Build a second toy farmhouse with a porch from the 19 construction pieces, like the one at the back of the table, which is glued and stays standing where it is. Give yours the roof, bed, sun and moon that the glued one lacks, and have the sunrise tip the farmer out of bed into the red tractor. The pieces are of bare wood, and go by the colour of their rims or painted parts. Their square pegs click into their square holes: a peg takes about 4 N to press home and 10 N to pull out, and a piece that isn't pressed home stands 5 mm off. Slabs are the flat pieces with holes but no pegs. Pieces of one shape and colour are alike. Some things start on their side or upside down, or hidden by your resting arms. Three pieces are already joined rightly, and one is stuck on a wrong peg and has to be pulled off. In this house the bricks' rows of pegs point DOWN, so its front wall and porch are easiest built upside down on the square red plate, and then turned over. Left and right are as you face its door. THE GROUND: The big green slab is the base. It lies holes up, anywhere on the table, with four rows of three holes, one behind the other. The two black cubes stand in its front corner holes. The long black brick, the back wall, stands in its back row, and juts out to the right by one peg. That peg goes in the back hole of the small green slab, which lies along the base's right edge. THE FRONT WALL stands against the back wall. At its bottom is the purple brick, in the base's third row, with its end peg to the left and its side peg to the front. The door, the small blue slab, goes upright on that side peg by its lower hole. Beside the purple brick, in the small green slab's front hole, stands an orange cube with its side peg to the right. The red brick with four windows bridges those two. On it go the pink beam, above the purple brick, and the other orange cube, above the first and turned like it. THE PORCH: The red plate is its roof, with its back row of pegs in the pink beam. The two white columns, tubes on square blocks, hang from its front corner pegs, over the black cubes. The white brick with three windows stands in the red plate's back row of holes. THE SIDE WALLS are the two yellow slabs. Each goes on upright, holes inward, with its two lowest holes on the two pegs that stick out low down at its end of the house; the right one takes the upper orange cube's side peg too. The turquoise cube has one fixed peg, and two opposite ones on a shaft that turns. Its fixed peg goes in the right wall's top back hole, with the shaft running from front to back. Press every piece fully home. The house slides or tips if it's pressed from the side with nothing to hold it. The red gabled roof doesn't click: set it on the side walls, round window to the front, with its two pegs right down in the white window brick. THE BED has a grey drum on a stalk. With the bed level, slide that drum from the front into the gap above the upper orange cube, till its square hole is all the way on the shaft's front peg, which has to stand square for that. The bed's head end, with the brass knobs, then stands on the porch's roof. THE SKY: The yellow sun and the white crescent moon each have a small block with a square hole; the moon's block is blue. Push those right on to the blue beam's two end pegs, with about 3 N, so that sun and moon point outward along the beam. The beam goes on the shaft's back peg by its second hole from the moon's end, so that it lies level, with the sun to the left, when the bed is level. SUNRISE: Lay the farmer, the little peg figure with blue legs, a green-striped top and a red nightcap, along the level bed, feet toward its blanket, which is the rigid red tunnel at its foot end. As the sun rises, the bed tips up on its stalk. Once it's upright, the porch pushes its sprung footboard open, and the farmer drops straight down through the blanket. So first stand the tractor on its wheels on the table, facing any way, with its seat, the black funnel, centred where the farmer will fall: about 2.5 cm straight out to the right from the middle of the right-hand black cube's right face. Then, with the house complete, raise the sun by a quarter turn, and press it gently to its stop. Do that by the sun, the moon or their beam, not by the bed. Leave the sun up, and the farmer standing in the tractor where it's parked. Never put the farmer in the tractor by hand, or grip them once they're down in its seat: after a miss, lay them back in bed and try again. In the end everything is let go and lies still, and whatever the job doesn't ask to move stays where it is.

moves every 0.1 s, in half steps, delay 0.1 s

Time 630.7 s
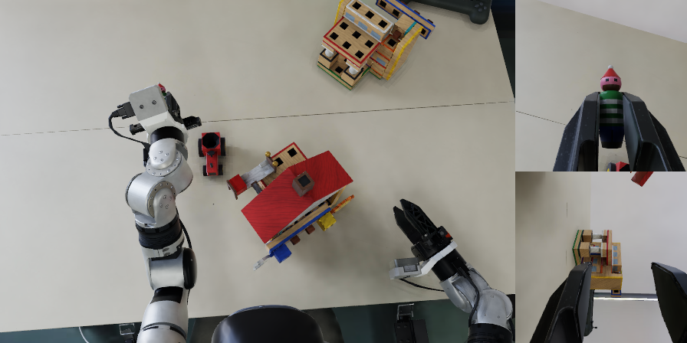C572 R564709303444503583497400501044e583690228 L463688348485540590596483524015e466693274

L585452514511548511490
L585456510511548511490
L584462502509548511490
L578464498507546513490
L575468489505546512490
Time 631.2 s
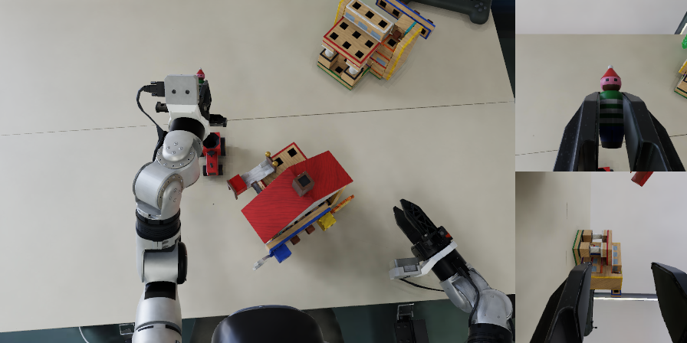C572 R564709303444503583497400501044e583690228 L481681351516536592599493486015e463687276

L571476485501546512490
L566486477499546512490
L560492472497544514490
L553498464495544516490
L549500460493544516490
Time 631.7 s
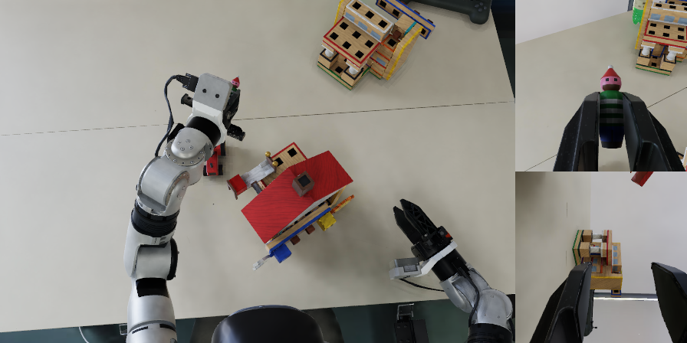C572 R564709303444503583497400501044e583690228 L493682346538542582590502457015e459683277

L538506453491542515490
L532508446489542513490
L516514441485540515490
L509518436483538515490
L497522436481532513490
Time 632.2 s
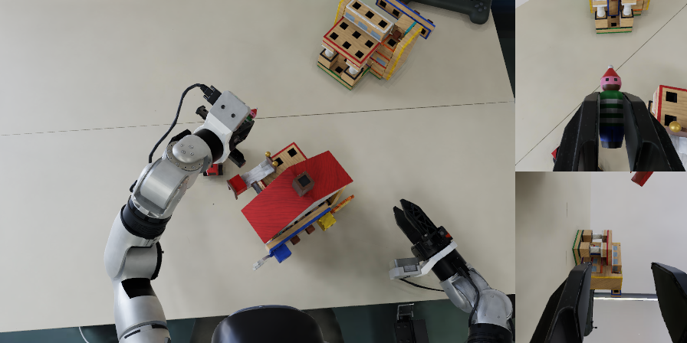C572 R564709303444503583497400501044e583690228 L498689335553558562573507432015e454679276

L490518439481528509490
L486512449484520505490e463476483
L494502467492514501490
L516492475496510496490
L529480484502506494490
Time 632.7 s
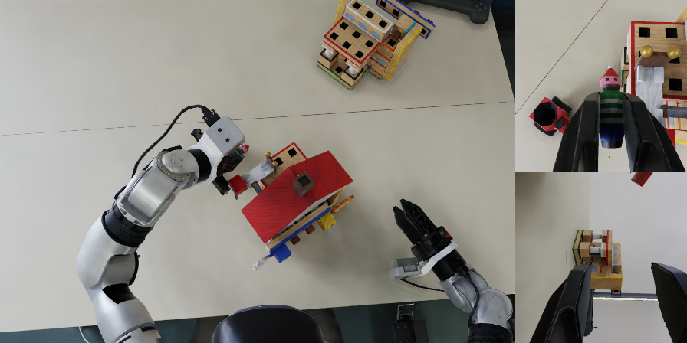C572 R564709303444503583497400501044e583690228 L495697323555571544561502420015e447676273

L525480486502502494490
L519480489502500494490
L515480493502500494490e496490500
L517478493505502492490e492484499
L517478493503502492490
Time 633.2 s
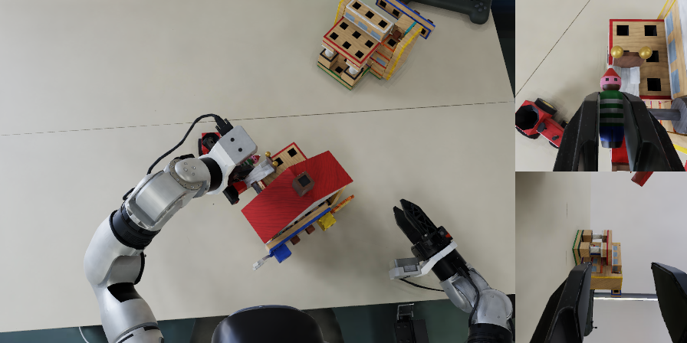C572 R564709303444503583497400501044e583690228 L499698319555573541559501419015e448677274

L518478495503502492490
L516478495504500494490
L512474501504500494490
L508472505505500492490e494486500
L503472508505498490490e492484497
